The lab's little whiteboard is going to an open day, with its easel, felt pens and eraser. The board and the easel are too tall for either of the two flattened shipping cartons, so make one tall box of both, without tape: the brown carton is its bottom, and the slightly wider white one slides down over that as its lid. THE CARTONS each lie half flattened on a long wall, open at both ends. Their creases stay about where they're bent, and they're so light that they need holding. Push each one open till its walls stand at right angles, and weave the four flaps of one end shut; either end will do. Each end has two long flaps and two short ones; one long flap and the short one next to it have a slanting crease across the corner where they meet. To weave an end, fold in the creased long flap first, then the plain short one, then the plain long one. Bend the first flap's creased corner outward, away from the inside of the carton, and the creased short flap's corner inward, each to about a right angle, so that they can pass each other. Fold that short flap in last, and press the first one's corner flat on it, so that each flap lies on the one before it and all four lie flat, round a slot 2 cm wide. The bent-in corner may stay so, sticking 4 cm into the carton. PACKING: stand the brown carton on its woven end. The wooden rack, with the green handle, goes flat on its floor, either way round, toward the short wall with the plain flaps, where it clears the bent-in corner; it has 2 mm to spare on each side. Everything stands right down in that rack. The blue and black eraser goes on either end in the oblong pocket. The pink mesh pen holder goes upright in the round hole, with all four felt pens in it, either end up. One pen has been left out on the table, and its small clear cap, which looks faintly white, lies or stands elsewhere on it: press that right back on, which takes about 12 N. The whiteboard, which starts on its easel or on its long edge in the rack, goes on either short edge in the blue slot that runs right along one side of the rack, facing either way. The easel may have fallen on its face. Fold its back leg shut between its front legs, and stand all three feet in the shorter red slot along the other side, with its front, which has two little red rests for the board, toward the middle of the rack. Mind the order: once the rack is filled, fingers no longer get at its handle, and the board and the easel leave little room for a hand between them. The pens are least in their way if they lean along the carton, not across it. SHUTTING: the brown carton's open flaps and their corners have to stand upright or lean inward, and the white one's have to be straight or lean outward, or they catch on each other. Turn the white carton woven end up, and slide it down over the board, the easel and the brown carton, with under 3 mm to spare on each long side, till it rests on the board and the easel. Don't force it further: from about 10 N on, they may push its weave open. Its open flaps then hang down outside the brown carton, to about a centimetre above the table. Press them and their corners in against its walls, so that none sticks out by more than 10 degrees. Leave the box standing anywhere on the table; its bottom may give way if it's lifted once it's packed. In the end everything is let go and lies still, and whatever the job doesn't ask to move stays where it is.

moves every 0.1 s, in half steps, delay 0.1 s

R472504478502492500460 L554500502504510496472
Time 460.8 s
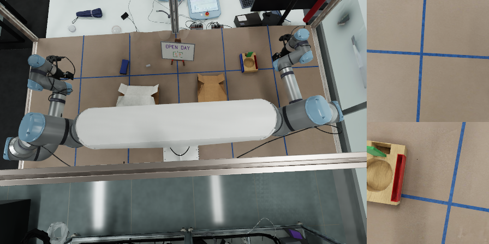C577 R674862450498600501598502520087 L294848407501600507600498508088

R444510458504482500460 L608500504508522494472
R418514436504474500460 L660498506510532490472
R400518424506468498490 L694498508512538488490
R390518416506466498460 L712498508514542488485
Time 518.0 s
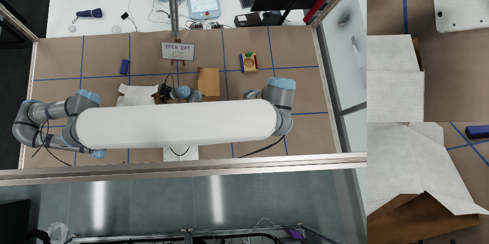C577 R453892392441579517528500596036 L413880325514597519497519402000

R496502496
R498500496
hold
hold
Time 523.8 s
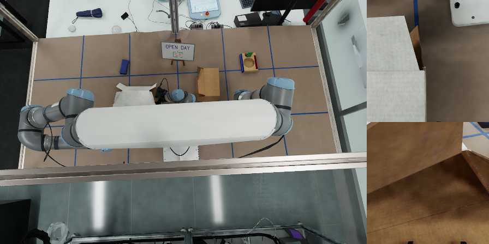C577 R443908392441579517527500596060 L413885337514598512497513401000

R500504496 L504454580486500500500
R500504496 L504458582486500500500
R502504496 L504464576488500498500
R502504496 L504472568490500500500
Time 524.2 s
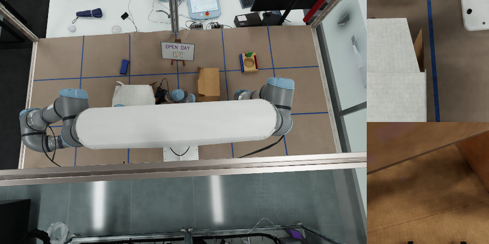C577 R443908392441579517527500596060 L414880347514599506497507400000

R502504496 L502480560492500500500
R502504496 L502486552492500500500
R502504496 L500490538
R502504496 L500494526
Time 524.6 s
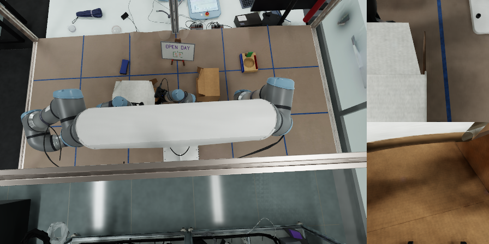C577 R443908392441579517527500596060 L414877354514599503497503400000

R502504496 L500498516
R502504496 L500500508
R502504496 L500500506
R502504496
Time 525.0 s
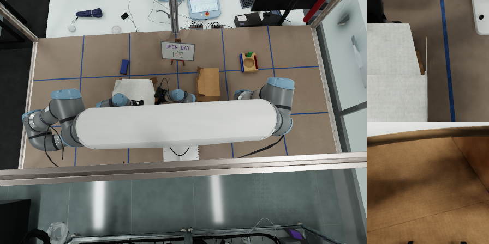C577 R443908392441579517527500596060 L414877355514599502497502400000

R502506496
R502506496
R500506496
R500506496
R502506496
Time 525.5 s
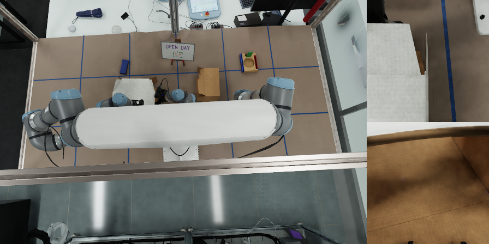C577 R443908392441579517527500596060 L414877356514599502497502400000

R516478494 L496472492
R532452494 L492442486502500498500
R540402492500494494500 L472412522508500496500
R544360492500488490500 L452394562514498492500
R546328494500484486500 L432388602518498490500
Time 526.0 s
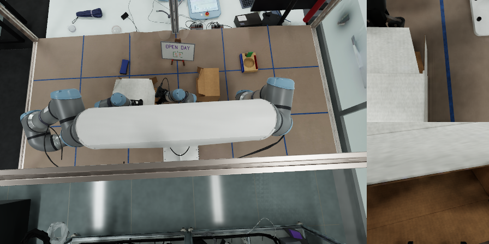C577 R446901391442580516526500596060 L412870357515599504497504400000

R544308490498480484500 L418390630522496488500
R540298490498476482500 L410408650524496488500
R534292488496474480500 L402426662526496486500
R490320490496474480500 L396452670528496486500
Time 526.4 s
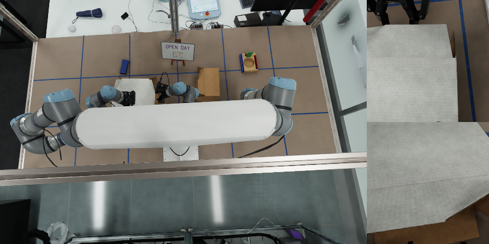C577 R450878390446584510518499598060 L403858373519597513499513401000

R446348492496474478500 L392470676528496486500
R394396494498478482500 L390484678528496486500
R360438498498480484500 L390490680528496486500
R346484500498484488500 L390504680528496484500
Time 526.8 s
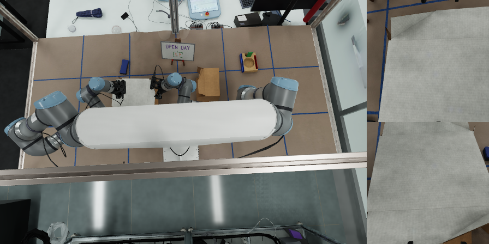C577 R443862389453588504508500600060 L390855394524594525502525403000

R342516502498486490500 L390514680528496484500
R366550500500490492500 L392538676528496486500
R388576496500494496500 L394558670528496486500
R426574496 L398578664526496486500
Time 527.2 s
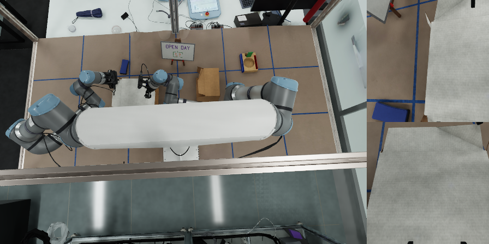C577 R426865390456590501503500600060 L377858415530589536506536407000

R454566496 L402590658526496486500
R474546496 L426572620520496490500
R486526496 L450550580512498494500
R492514498 L470528546508498496500
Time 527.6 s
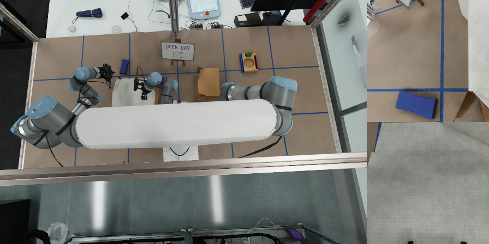C577 R421873390456590501502500600060 L367868433533583544509544411000

R494506498 L486514522
R498504498 L492506510
R500504496 L496502504
R500504496 L498500502
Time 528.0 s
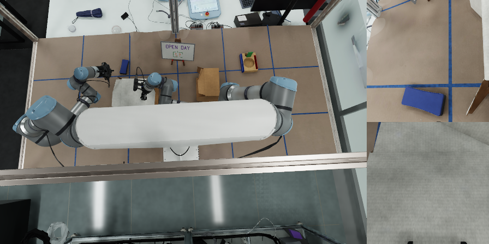C577 R420873390456590501502500600060 L365870435534582546510546412000

R500504496
R500504496
R500504496
R500504496
R500504496
R500504496
R500504496
R500504496
R500504496
R500504496
R500504496 L514524500
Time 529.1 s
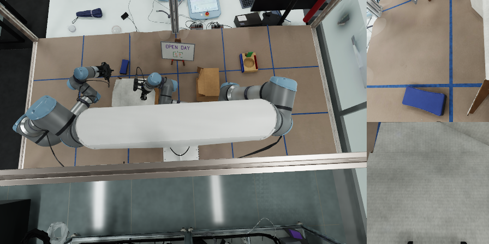C577 R420873390456590501502500600060 L365869435534582546510546412000

R500504496 L528550498
R500504496 L532560490
R502504496 L532564482
R502504496 L522550470
R502504496 L512536462
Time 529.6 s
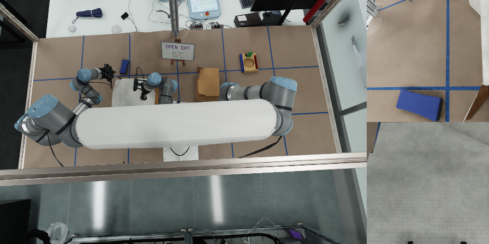C577 R420873390456590501502500600060 L369876434534582546510546412000

R502504496 L504526456
R502504496 L500520452
R502504496 L502518452
R502504496 L502520454
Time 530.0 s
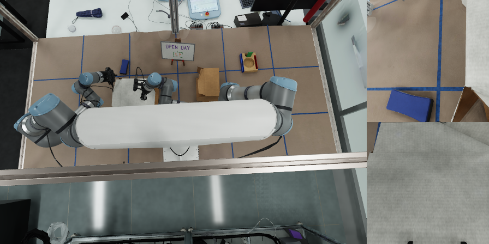C577 R420873390456590501502499600060 L369879429534582546510546412000

R502504496 L504524456
R502504498 L506528456
R502504498 L506530458
R502504498 L506532458
